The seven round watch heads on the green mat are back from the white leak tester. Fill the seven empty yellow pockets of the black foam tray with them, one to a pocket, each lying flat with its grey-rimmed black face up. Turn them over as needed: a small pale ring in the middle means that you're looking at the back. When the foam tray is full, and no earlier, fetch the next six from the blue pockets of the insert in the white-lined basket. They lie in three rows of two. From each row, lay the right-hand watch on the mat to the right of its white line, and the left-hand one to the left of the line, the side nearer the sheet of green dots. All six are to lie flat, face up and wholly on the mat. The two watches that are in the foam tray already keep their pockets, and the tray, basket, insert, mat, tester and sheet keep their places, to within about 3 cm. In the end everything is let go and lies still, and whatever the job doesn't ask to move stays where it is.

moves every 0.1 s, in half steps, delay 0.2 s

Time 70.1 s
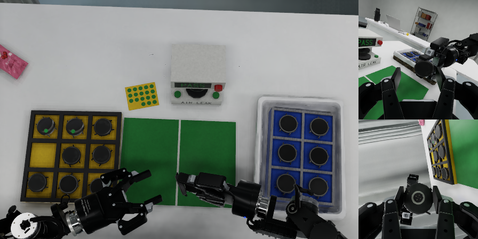C574 R499737289405512530504597476046e588692230 L489735288592498539465538586064e394686237

R502484498479512519490 L547492508504502489500
R500496498495504505490 L540492513e528522503
L529494511e518514499
L521496506
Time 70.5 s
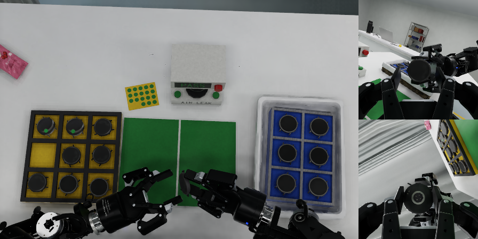C574 R501733289408502540484589457046e589693225 L500732289592485536471538588064e403695238

L512500502498500498464
L506498501500502498464
L502500500500500500476
L500500502500500500483
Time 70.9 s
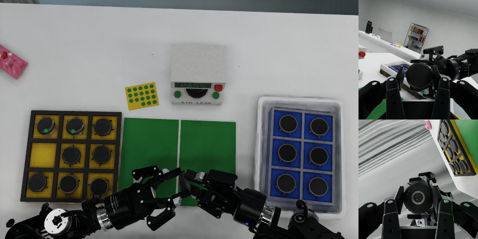C574 R501733289409502540483589458046e589693225 L503732289592484536472538588046e405696238

L500502502500500500483
L500502502500500500483
R498498500500498500519
R498498500500498500519
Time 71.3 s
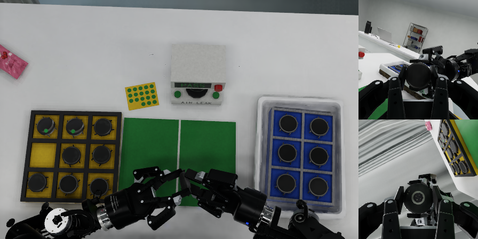C574 R501733289409502540483589458046e589693225 L503732289592484536472538588046e405696238

R500500500500500500514
hold
hold
hold
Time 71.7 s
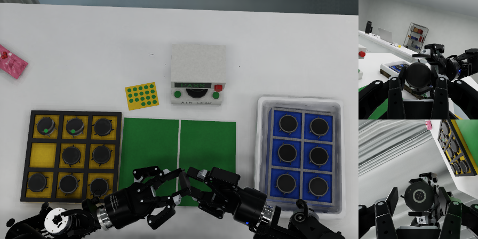C574 R501733289408502540483589458064e590693225 L503732290592485536472538588046e404696238

hold
R517500493501498494500 L481504495499500504490
R537500488504496489500 L459508491497498508490
R557508498510492467500 L427524514490494525490
R563512509515488450500 L408536539485492542490
R567508522518488444500 L392540561483490552490
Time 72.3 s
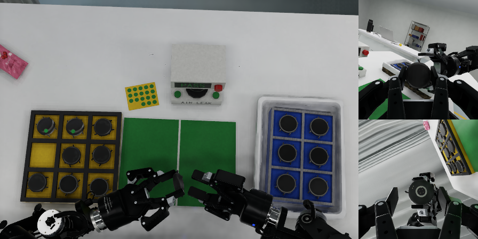C574 R505733287408508537491591459064e593690225 L497733289592490537469539587046e401693238

R565508525518486444500 L387540568483490554490
R564506527518486444500 L386540574482490556490
R562506529520486445500 L389540576482490556490
R560508527518486444500 L393538579483490554490
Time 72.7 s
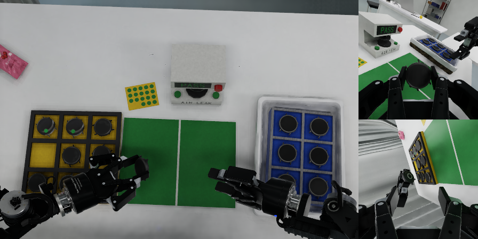C574 R517736291414540531532590470064e602678227 L475744301586529542449537578046e390678241

R560508529518486444500 L393540581483490554490
R560506531518484444500 L399538580485490552490
R558506530517486446500 L407536579485490550490
R556506530517486446500 L425536568487492542490
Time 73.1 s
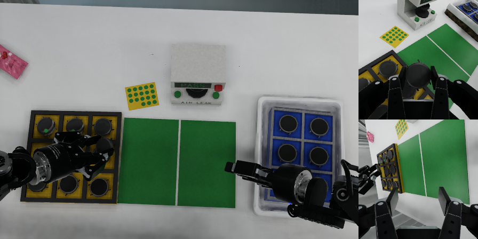C574 R530739296434569529569571486064e605669232 L452754315563567540431524569046e389669248

R554506530517484446500 L438532562488494536490
R549504531517484446500 L456534545489496531490
R548506529517484446500e484470546 L467532537492496525490
R544506528517484450500e481462552 L487534518496498513490
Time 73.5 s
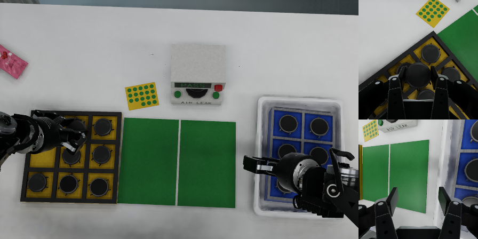C574 R544741302468588534594533503064e603663240 L433763328534588534422506562046e397669259

R545500534516486452500 L501532508
R521496522509492473500 L502524498
R504484521508496491500 L499516494
R501494508 L499510496
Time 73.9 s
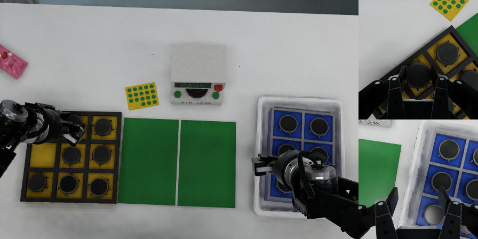C574 R552744305491592539599504512064e600656249 L431768331529590533421503561046e403671263

Re492476513 L498510498
Re492476513 L498510498
R497492508 L498508498
L498508498
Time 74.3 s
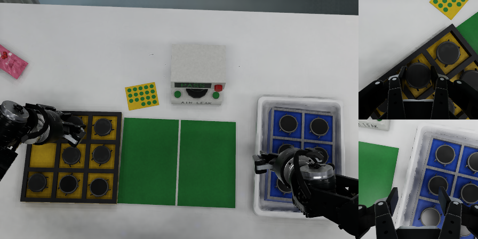C574 R552743307493591541599502513064e598652252 L431769331529590532421504561046e403672263

R503504496 L499508496
R502502498 L499508496
L496508497
L497508495
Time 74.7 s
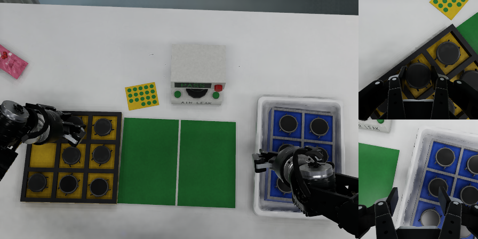C574 R552743307493591541599502513064e598651252 L431769331529590532421504561046e404672263

L499508496
L497508495
L497508495
L497508495
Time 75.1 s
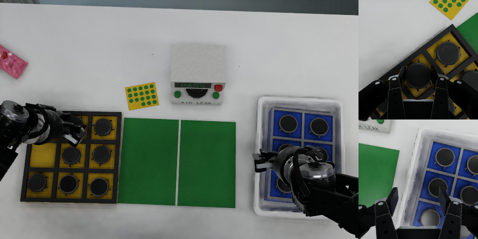C574 R552742307493591541599502513064e598651252 L431769331529590532421504561046e403672263

L497508495
L497508495
L489490496499498504490
L478472496
L445472503500492502490
L417484508500486500490
L416500504500484500490
L427510502500486502490
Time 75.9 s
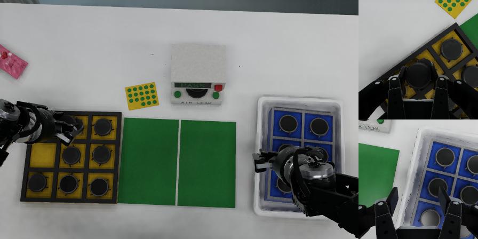C574 R552742307493591541599502513064e598651252 L425765331527590533419503558046e401669262

L456520498500492502490
L476526498
L497522495
L499514496
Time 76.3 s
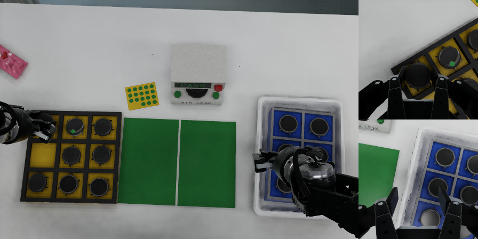C574 R552742307493591541599502513064e598651252 L413767332524590535414502552046e399670261

L500510498
L499512496
L499510496
L499510496
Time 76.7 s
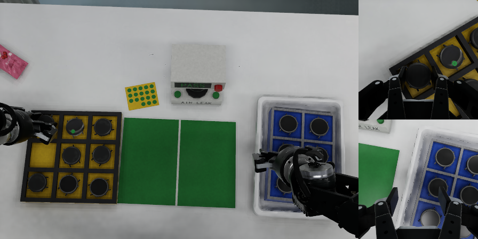C574 R552742307493591541599502513064e598651252 L413769332525590535414503551046e401671261

L499510496
L499510496
L499510496
L499510496
L499510496
L497510495
L497510495
L497510495
L497510495
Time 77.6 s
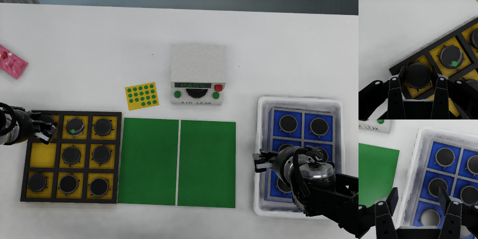C574 R552742307493591541599502513064e598651252 L413769332525590535414504551046e401671261

L497510495
L497510495
L496492485
L496472475500504502490
L493474444500510500490
L487486423500512500490
L486504416498512502490
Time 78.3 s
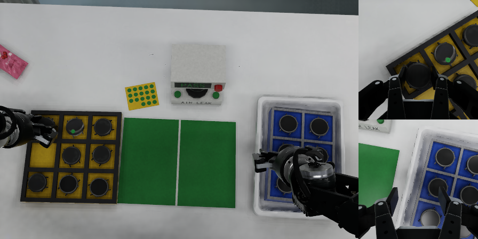C574 R552742307493591541599502513064e598651252 L414765327526590535417503555046e396668257

L486510431500510502490
L492520454500506502490
L490526474
L496520487
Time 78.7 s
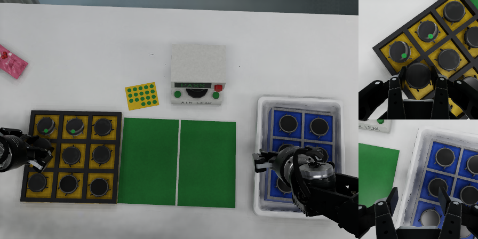C574 R552742307493591541599502513064e598651252 L413766315528590533421503561046e389664251

L499514494
L498510498
L498510498
L499508496
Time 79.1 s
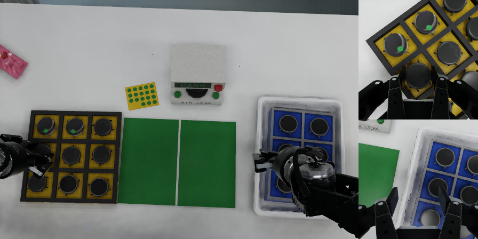C574 R552742307493591541599502513064e598651252 L412769313528590533421502561046e388666250

L499504496
L498502498
hold
L498502498
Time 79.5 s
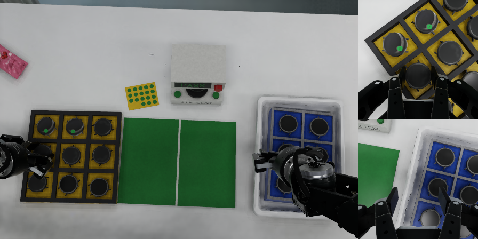C574 R552742307493591541599502513064e598651252 L412770313528590532421502561046e389666250

hold
hold
L498500500500502500514
L498500500500502500512
L500500500500500500509
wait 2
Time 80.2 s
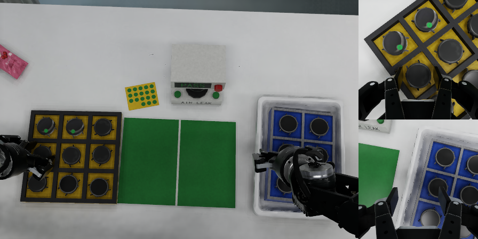C574 R552742307493591541599502513064e598651252 L412770313528591532421502561057e389666250

hold
R514504490496492499500 L500480500498494500500
R530506481494486499500 L500460502498488500500
R562510470493478495500 L485438516500468502500
R578516461491470494500 L476430520498450502500
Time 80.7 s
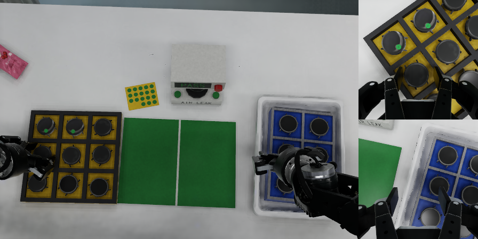C574 R553743305490591539598503518064e599650251 L413768312527591532419503559057e388665249

R591522457489470494500 L472430524498446502500
R591524455487470494500 L467434525497448504500
R580528459489472494500 L471444525497456504500
R571528468491476494500 L476452524498462502500e502474511
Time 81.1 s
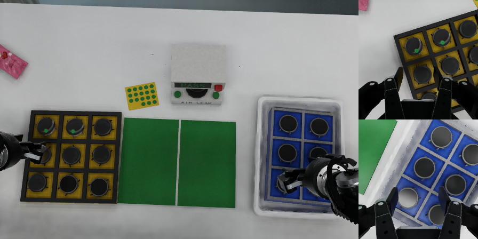C574 R566747297485594529591502541064e604646244 L408755315514592537404504527057e385659246

R549534476493482495500 L485472514500478502500e502472513
R533538485495486495500 L492484513504496503500
R512524490496490499500 L497494506
R505508497 L496498501
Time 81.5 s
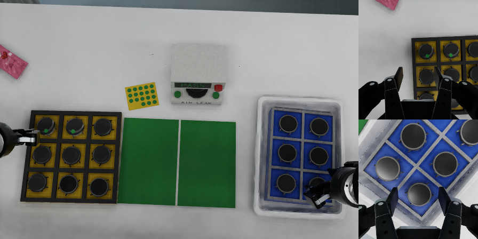C574 R578753291484596521583502556064e606645241 L405748318505593537400503505057e385655247

L494498501
L494498501
hold
hold
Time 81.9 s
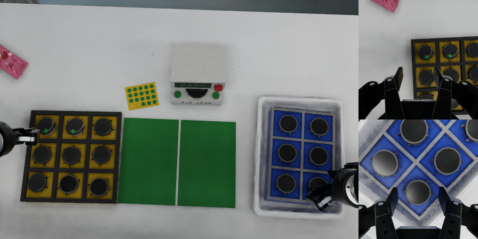C574 R579755291483597519581502558064e605646242 L405747318505593537400503505057e385655247

hold
R500512498
R500524498
R500526498
R500524498
R500516500
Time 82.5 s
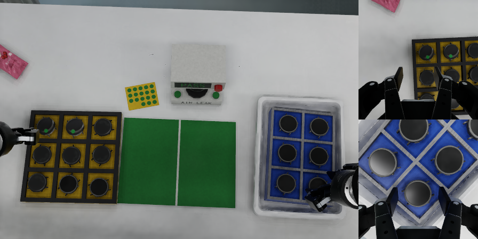C574 R579758290483597520581503558064e605648243 L404747318505593538400503505057e385655247

R500510498
R500504500500500498464
R500502500500502498464
R498502500500500500477
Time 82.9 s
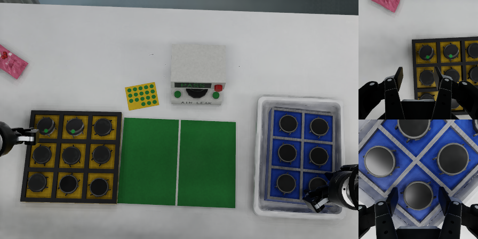C574 R579761290483597519581502558058e604650244 L404747318505593538400503505057e385655247

R498500500500500500483
R500500500500500500483
R500500500500500500483
R496478501
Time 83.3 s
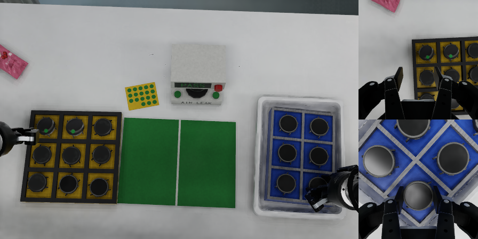C574 R579761290484597520581502558046e604649244 L404747318505593538400503505057e385655247

R494458501
R457452505502498500490
R418458506502494500490
R382470504502490502490
R367480503502490502490
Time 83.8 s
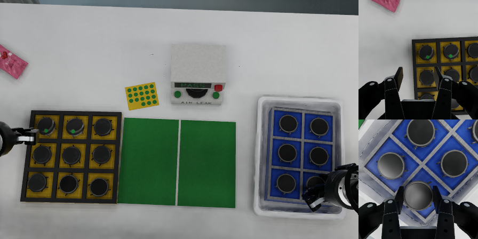C574 R574755290485597519581501559046e604646244 L404747318505593538400503505057e385655247

R360490498500488502490
R358498498500488502490
R358508498500488502490
R359514496500486502490e407524571
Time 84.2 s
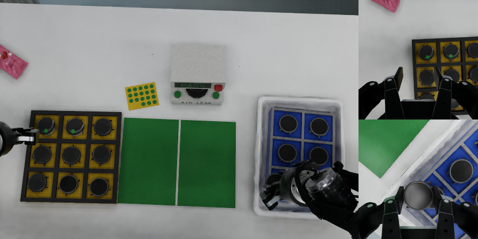C574 R548751291484597519578501563046e597649253 L404747318505593538400503505057e385655247

R371526496500488502490e400522564
R384530502500488500490
R411546497500490500490
R432556496500492502490
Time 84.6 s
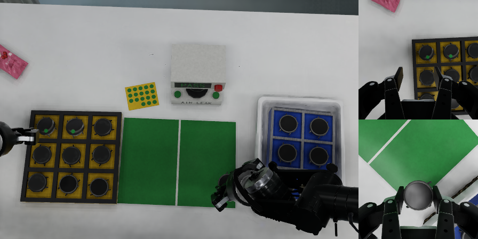C574 R520756291482597517573502568046e578657265 L404747318505593538400503505057e385655247

R465560494e446532509
R487556496e461526503
R496542499
R498532498
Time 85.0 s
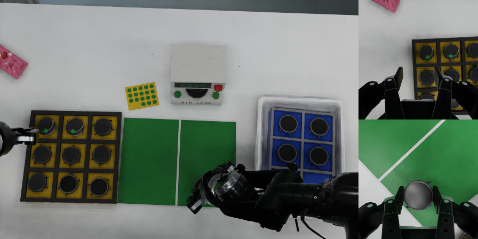C574 R511767291480597516570502571046e567664268 L404747318505593538400503505057e385655247

R498516498
R500504498
R500500500
hold
